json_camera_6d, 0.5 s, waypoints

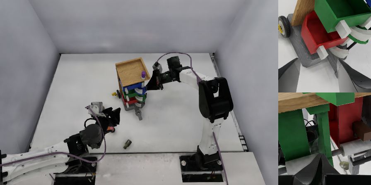R 36 -22 855, -95 22 24, 31 44 84, 0. L -117 79 749, 25 -77 59, 91 -2 -41, 44. Camera 852, 1 -53 -85
{"right": {"position": [0.036, -0.022, 0.855], "rotation": [-0.078, -0.873, 0.482, 0.311, 0.438, 0.843], "gripper": 0.000}, "left": {"position": [-0.117, 0.079, 0.749], "rotation": [-0.322, -0.638, -0.699, 0.913, -0.015, -0.407], "gripper": 0.044}}

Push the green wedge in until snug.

{"right": {"position": [0.035, -0.016, 0.860], "rotation": [-0.077, -0.869, 0.489, 0.306, 0.446, 0.841], "gripper": 0.000}, "left": {"position": [-0.124, 0.076, 0.753], "rotation": [-0.332, -0.616, -0.715, 0.922, -0.052, -0.383], "gripper": 0.045}}
